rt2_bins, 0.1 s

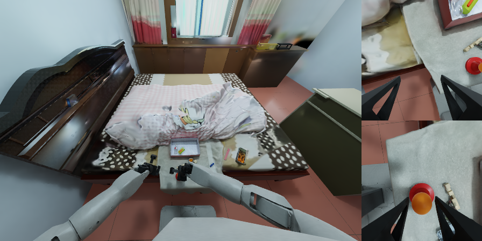R 376 76 50, 3 34 -94, 100 -9 0, 56. L 417 285 106, 36 -10 -93, -26 -97 0, 88. Base. Camera 160 58 991, 66 0 -75, 0 -100 -1

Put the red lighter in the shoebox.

0 127 133 139 134 127 129 97 128 128 128 128 128 128 0 128 128 128
